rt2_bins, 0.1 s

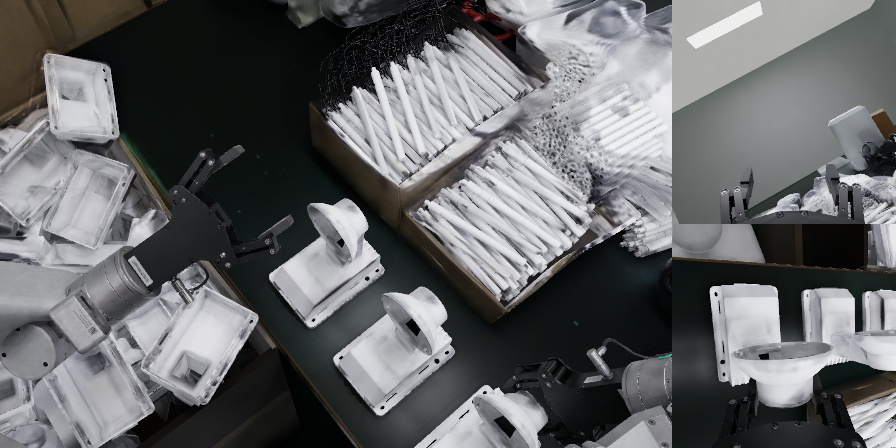R 343 -77 147, -19 47 -86, 34 86 39, 48. L 334 244 341, 74 -51 44, -31 -84 -45, 70. Camera 124 37 882, 37 21 -90, 50 -87 0

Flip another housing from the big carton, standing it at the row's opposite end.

0 128 128 126 128 128 128 243 128 128 128 128 128 128 1
